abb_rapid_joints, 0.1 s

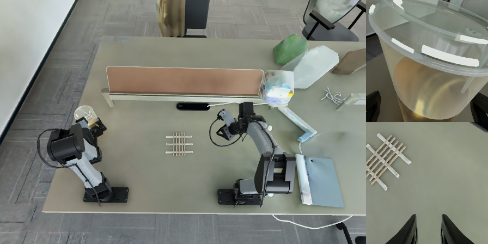R joints 0 80 54 -45 -29 -38, 291 -227 129, 28 49 -82, 70 -69 -18, 27. L joints 23 104 15 73 0 -15, 349 456 72, 88 36 -29, 44 -86 26, 98. Camera -180 -26 992, 52 -1 -86, 1 -100 2
T_ROB_R: MoveAbsJ [0.0,79.9,54.0,-45.3,-29.4,-37.5], vmax, fine, tool0;
T_ROB_R: g_MoveTo 27.4;
T_ROB_L: MoveAbsJ [22.9,104.3,14.5,72.7,0.4,-15.5], vmax, fine, tool0;
T_ROB_L: g_MoveTo 97.6;

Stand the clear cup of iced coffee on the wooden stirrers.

T_ROB_R: MoveAbsJ [-14.4,84.8,60.8,-57.4,-49.7,-77.1], vmax, fine, tool0;
T_ROB_R: g_MoveTo 28.4;
T_ROB_L: MoveAbsJ [23.9,109.0,18.5,78.9,3.3,-14.6], vmax, fine, tool0;
T_ROB_L: g_MoveTo 88.7;
